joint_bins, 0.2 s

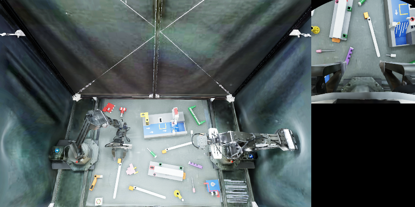R joints 0 -44 32 -1 83 1, -1 -271 254, 2 29 -96, 100 0 2, 62. L joints 34 35 38 132 -86 -14, -35 232 10, -95 10 -28, -10 -99 0, 39. Camera -204 28 1219, 43 -3 -90, -1 -100 3

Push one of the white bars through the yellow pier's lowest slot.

128 128 128 128 128 128 255 128 128 128 128 128 128 163
